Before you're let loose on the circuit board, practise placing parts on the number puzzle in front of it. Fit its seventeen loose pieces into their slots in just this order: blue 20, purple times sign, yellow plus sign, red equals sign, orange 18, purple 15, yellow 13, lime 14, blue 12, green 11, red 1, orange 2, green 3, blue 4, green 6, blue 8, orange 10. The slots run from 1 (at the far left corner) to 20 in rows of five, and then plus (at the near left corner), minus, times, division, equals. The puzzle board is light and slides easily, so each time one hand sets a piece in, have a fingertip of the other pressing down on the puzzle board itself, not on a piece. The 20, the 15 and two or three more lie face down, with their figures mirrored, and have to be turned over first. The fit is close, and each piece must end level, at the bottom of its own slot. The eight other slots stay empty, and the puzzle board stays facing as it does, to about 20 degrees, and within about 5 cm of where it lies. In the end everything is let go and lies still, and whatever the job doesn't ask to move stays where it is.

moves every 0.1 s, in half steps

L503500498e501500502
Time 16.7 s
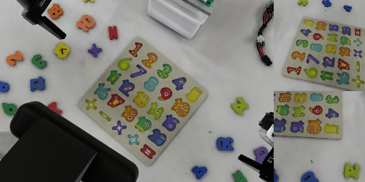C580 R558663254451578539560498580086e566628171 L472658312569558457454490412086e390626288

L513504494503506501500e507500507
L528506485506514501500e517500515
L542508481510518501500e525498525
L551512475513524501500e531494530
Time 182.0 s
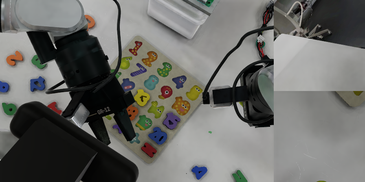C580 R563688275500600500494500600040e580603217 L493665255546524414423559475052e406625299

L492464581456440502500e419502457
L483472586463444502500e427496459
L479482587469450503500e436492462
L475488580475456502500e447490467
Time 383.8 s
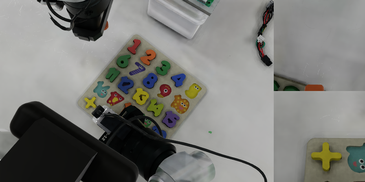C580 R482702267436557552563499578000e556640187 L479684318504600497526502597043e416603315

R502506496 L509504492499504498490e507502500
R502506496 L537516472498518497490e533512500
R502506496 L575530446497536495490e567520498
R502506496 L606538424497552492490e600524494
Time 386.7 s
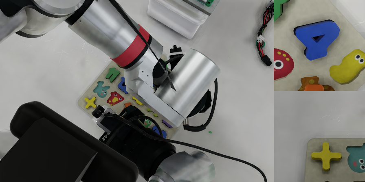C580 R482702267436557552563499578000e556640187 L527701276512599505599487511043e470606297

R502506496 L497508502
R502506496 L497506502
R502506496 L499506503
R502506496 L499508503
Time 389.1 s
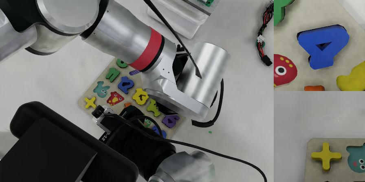C580 R482702267436557552563499578000e556640187 L526704276499600500599501511043e473608292

R502506496
R502506496
R502506496
R502506496
R502506496
R502506496
R502506496 L500500500500500500514
R502506496 L500500500500500500505
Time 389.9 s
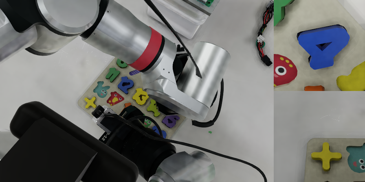C580 R482702267436557552563499578000e556640187 L526704276499600500599501511048e473608292

R502506496
R502506496
R502506496
R502506496
R502506496
R502506496
R502506496
R502506496
R502506496
R502490499 L500488500
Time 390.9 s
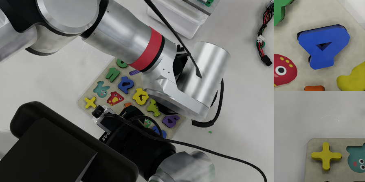C580 R482702267436557552562499578000e557639187 L526704276499600500599501511048e473607293

R500476500 L500476500
R525444494492494491540 L489444509498494501500
R549416488483490480540 L477420517498488501500
R565404490483488473539 L475410525497488499500
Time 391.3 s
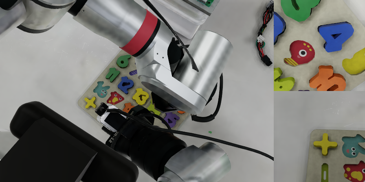C580 R489692264441569541558502581036e561636186 L523692277498600498599502516048e470602299

R536438497493492485520 L488446515497494499500
R510476505501498497507 L498482508
R496496500
R497496502
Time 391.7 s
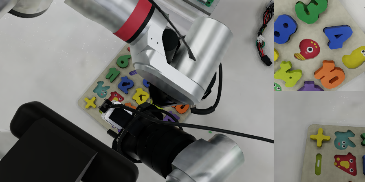C580 R492687264443572539557501582049e565633187 L522688279498600498598502518048e468598302

R497494502
R497494502
R497496502
R498496501
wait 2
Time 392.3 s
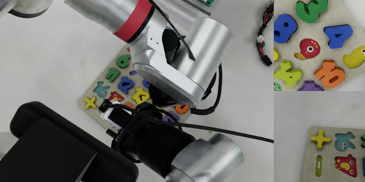C580 R491686264442572539557501582049e565633187 L522688279498600498598502518048e468598302

hold
hold
hold
hold
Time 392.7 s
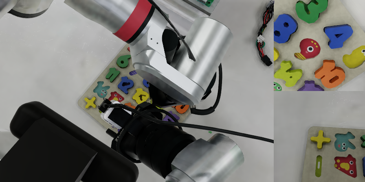C580 R491686264442572539557501582049e565633187 L522688279498600498598502518048e468598302

hold
hold
hold
hold
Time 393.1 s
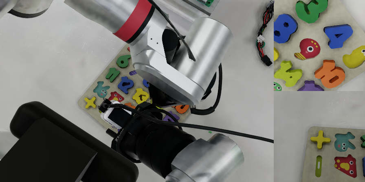C580 R491686264442572539557501582049e565633187 L522688279498600498598502518048e468598302

hold
hold
hold
hold
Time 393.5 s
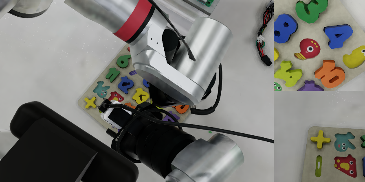C580 R491686264442572539557501582049e565633187 L522688279498600498598502518047e468598302

done
